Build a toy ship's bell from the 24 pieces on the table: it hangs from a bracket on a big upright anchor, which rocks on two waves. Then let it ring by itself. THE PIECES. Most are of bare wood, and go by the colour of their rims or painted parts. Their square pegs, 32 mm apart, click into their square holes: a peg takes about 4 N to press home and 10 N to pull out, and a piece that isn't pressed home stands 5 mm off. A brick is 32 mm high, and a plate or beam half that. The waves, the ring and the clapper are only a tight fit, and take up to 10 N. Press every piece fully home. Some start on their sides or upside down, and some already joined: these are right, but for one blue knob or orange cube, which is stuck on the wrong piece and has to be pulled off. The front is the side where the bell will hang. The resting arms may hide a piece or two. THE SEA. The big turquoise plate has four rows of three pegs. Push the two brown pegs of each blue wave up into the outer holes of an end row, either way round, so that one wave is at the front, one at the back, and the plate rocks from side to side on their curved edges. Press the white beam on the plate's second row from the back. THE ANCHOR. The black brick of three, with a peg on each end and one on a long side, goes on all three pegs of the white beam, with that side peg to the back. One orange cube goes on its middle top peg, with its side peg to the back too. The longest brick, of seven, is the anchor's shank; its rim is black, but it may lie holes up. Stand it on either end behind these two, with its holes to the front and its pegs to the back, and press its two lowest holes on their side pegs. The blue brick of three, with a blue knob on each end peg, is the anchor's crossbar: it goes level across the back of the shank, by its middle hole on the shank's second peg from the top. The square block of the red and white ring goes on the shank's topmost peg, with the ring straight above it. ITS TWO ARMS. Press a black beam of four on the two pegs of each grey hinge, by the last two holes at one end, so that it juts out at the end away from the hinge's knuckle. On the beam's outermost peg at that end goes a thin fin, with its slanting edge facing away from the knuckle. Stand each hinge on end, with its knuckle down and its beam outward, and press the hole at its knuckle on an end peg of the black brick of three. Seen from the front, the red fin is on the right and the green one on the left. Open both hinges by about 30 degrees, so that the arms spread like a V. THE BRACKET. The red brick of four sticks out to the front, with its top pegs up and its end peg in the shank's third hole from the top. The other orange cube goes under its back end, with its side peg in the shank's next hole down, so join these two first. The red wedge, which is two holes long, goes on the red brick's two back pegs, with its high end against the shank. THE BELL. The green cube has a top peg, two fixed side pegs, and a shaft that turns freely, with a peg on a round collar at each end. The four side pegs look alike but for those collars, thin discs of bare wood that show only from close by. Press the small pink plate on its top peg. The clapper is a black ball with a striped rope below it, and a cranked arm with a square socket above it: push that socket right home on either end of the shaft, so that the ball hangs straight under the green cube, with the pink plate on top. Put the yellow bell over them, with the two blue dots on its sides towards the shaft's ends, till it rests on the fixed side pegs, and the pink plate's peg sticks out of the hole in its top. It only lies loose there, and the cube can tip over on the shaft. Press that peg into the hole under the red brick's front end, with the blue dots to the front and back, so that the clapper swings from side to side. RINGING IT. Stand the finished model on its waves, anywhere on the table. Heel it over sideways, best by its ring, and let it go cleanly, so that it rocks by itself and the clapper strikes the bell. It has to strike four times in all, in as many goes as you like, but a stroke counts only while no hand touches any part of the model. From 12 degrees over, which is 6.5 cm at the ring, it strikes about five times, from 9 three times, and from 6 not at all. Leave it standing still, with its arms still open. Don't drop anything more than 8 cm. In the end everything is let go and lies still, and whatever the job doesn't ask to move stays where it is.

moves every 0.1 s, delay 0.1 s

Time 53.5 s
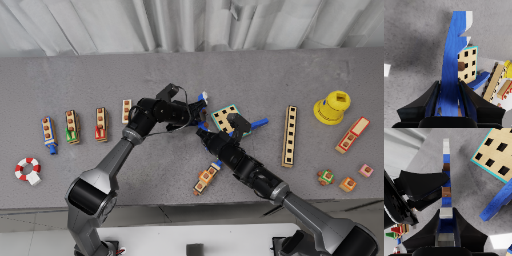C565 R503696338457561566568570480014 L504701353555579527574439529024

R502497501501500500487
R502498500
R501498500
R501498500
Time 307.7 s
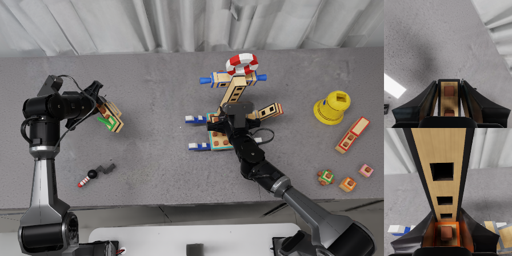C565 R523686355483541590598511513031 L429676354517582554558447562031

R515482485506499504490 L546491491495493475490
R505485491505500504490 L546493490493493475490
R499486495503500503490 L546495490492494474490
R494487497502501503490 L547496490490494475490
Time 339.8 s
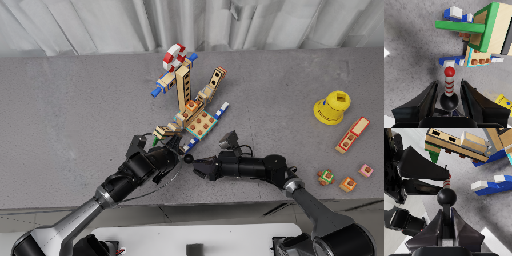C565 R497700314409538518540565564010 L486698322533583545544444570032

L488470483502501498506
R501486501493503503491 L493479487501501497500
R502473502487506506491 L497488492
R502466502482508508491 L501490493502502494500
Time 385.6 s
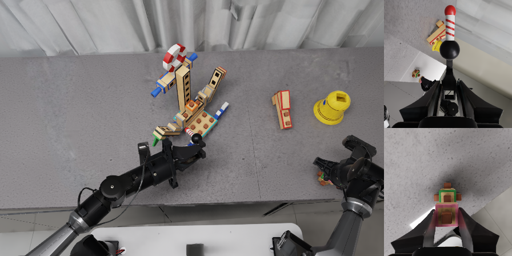C565 R601707305514597521582500442031 L501670314584523550495412548020

R504502504
R506504508
R508504510
R508502510500500500490
R505501507
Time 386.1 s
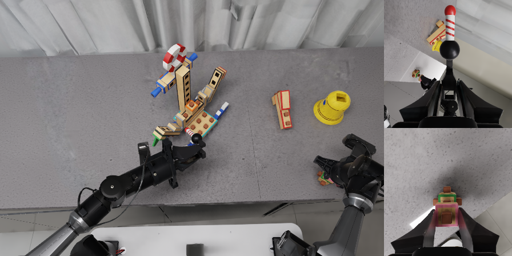C565 R603709307514597519581500442031 L501670314584523550495412548020

R503502504
R501501502
hold
hold
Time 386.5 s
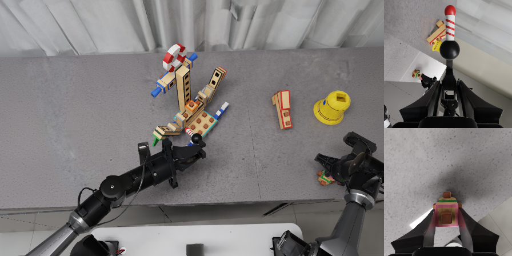C565 R604709309514597520581500442031 L501670314584523550495412548020

hold
R499501499
R499502499
R499502499
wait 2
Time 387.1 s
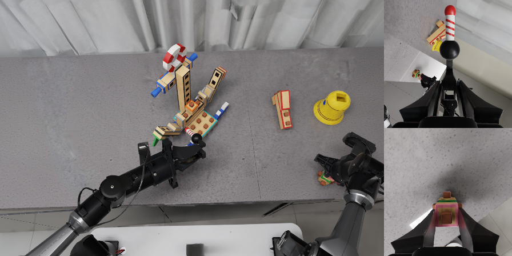C565 R604710309514597520581500442031 L501670314584523550495412548020

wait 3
R500501500
R500502500
R500503500
R500504500
R500503500
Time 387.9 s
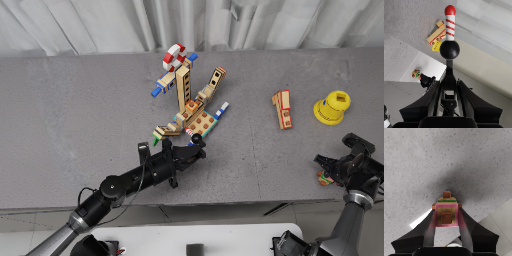C565 R604711309514597520581500442031 L501670314584523550495412548020

hold
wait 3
R498504498499500501490
R497508496498500502490
R495512493496500503490
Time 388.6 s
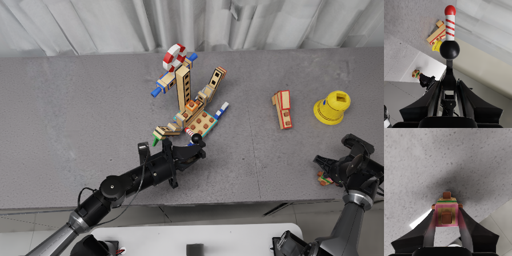C565 R604712308514597520581500442031 L501670314584523550495412548020

R493517490494500504490
R492518489493500505490
R492518488493500505490
R492515488493500505490
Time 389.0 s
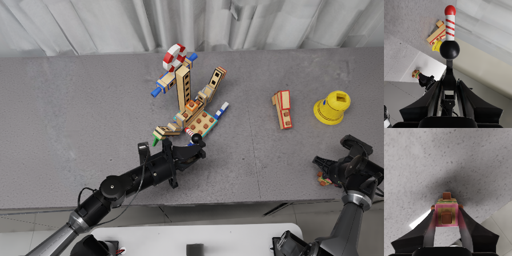C565 R603713308514597519581500442031 L501670314584523550495412548020

R492515488493500505490
R492515489493500505490
R492515489493500505490
R495511492495500503490
R497507496497500502490
R499503499499500501490
R501499501501500500490
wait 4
R500500501501500500519
R500500501501500500519
R500500500500500500516
hold
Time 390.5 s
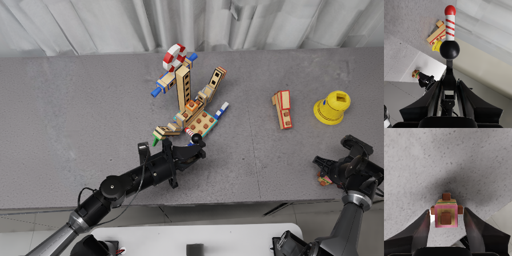C565 R604714308514597520581500442048 L501670314584523550495412548020

hold
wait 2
R497487497
R494473494
R493467492502500499523
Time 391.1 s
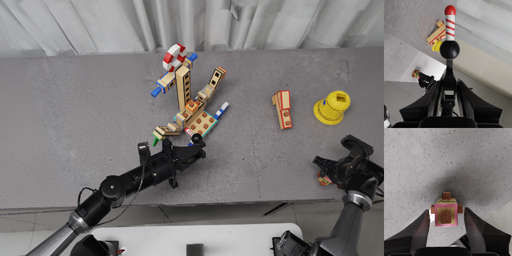C565 R603712308514597520581500442048 L501670314584523550495412548020

R493467491503500497523
R493479491505500496512
R494488493506500495500
R495498492509500493500
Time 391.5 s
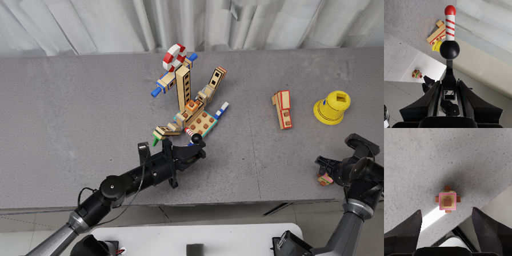C565 R601703306517596524582500442071 L501670314584523550495412548020

R495504493510500492500
R497504495510500492500
R500504499509500494500
R502505503507500495500
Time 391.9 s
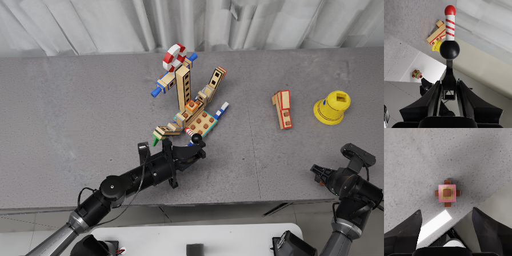C565 R599704302523592532582500442071 L501670314584523550495412548020

R504507504506500495500
R504507505506500495500
R504506506506500495500
R503502506505500497500
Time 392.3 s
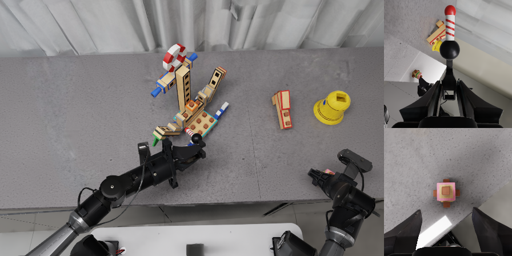C565 R599707301526589537581500442071 L501670314584523550495412548020

R504499506504500498500
R504498506503500498500
R504498505
R504498505
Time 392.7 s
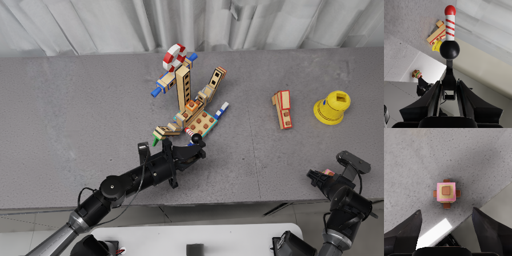C565 R599708301527588539581500442071 L501670314584523550495412548020

R504498506
R503498505
R502499503
hold
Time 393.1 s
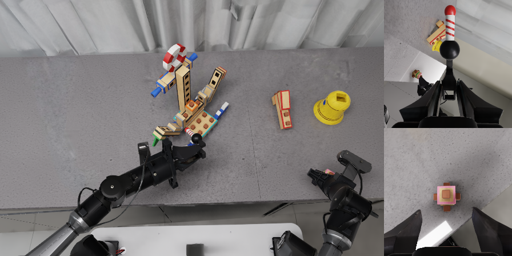C565 R599707302529587541581500442071 L501670314584523550495412548020

hold
hold
R503508504
R505515508
R507521511
